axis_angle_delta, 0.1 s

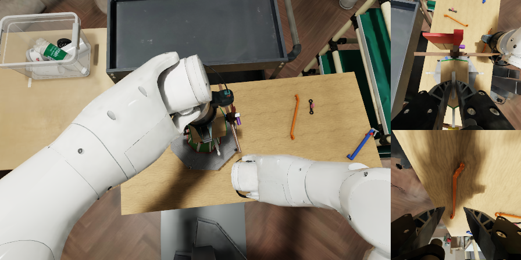R 321 -259 60, -3 -51 -86, 100 -7 1, 39. L 480 -13 283, 6 -25 -97, -98 -21 0, 6. Camera 308 22 861, 24 -1 -97, -4 -100 0

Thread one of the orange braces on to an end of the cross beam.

right position: 0.0 0.0 0.0; rotation: -0.12 0.63 0.76 0.1; gripper: 4.0
left position: 0.0 0.0 -0.1; rotation: 0.00 -0.02 1.00 2.0; gripper: 0.0
